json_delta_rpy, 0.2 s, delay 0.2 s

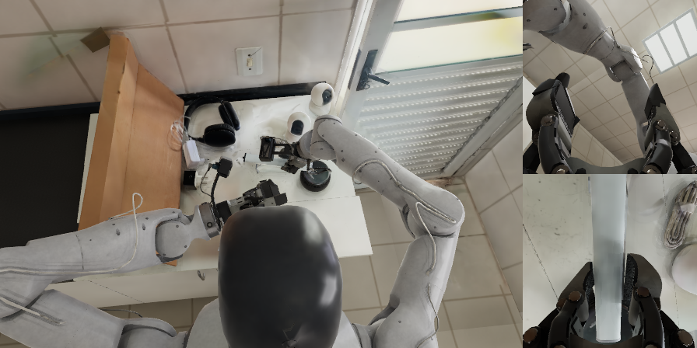R 539 -72 79, 18 40 -90, 97 -19 11, 32. L 316 -34 361, 30 -95 7, -55 -12 83, 75. Camera 3 6 1107, 44 0 -90, -4 -100 -2

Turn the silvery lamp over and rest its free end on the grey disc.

{"right": {"position": {"x": -0.1, "y": -0.3, "z": -3.5}, "grip": 0.00}}
